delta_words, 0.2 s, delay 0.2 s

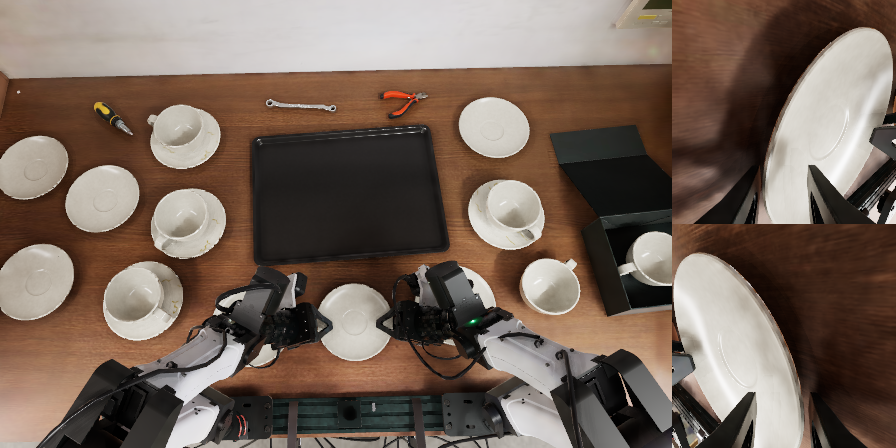R 86 897 128, -66 75 7, 74 67 -9, 29. L -38 897 125, 65 75 11, 74 -66 13, 28. Camera 920, -1 94 35, 100 1 0

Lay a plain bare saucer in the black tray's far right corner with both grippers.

R left 1 up 3 away 2 tipaway 0 close 29 L up 2 away 1 tipaway 0 close 28
